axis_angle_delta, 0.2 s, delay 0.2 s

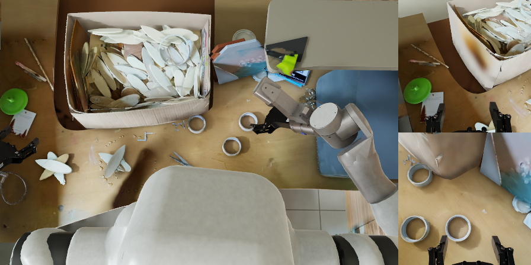R 349 -163 65, 33 44 -83, 83 -56 3, 70. L 261 450 140, 77 -30 -57, -36 -93 -1, 70. Camera 52 6 1021, 25 0 -97, 1 -100 0

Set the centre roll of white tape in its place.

right position: 0.1 1.9 -0.9; rotation: -0.32 0.49 0.81 3.0
